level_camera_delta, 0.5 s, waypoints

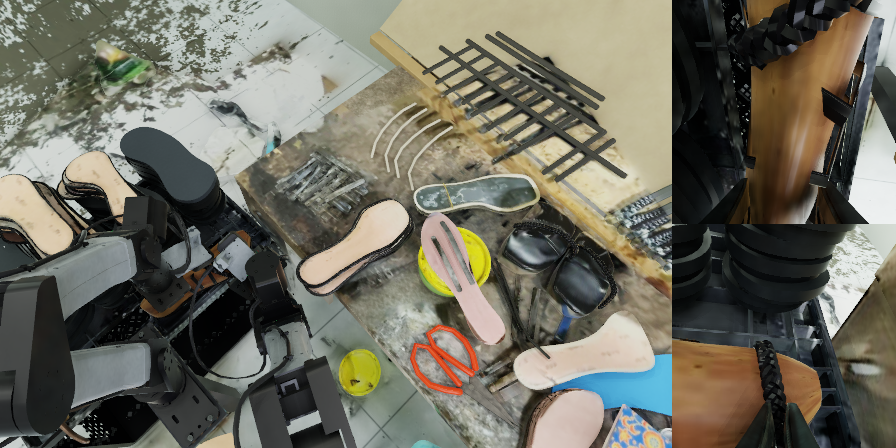R -193 806 319, -51 42 75, 72 -27 64, 8. L -324 779 232, -18 98 8, 69 18 -70, 33. Camera 766, -1 91 42, 100 1 0

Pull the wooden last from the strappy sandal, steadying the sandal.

R505502504498501499495 L470494480500507499467
